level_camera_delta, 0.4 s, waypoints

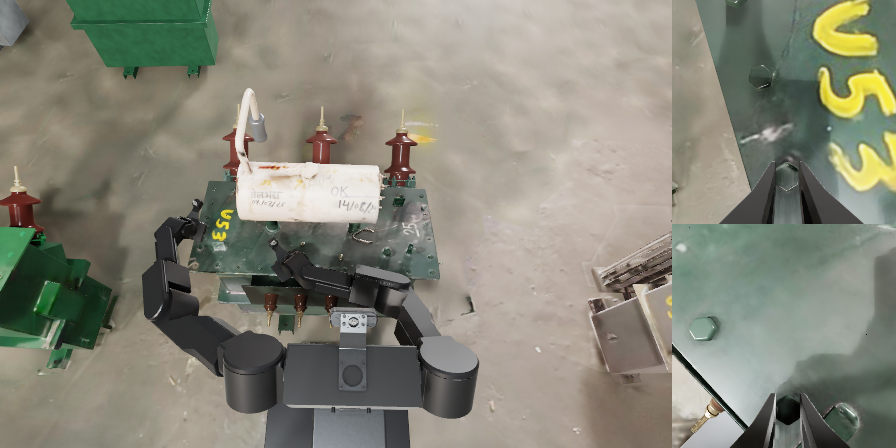R -163 1238 494, -38 87 31, 73 7 69, 15. L -465 1241 632, 14 90 40, 95 -1 -32, 15. Camera 1251, 2 88 47, 100 -2 0

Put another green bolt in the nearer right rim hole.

R500503499500500498485 L501500500499500501528
